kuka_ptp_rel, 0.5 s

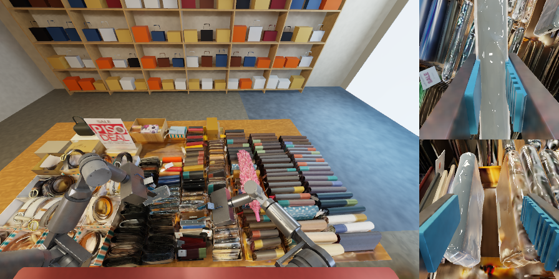R joints 125 -110 72 37 53 -64 93, 297 40 94, -8 83 -56, 100 7 -4, 48. L joints -102 -84 118 -122 -25 111 24, 345 249 222, 14 -30 -94, -91 -42 1, 16. Torso joints 305. Base. Camera 58 -1 841, 71 0 -70, 0 -100 1

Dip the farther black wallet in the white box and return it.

R: PTP_REL {A1 -0.19, A2 0.00, A3 -0.03, A4 0.25, A5 -0.09, A6 -0.01, A7 0.06}
R: GRIP(48.0)
L: PTP_REL {A1 -1.65, A2 -9.99, A3 18.88, A4 7.70, A5 4.85, A6 -2.69, A7 2.13}
L: GRIP(8.4)
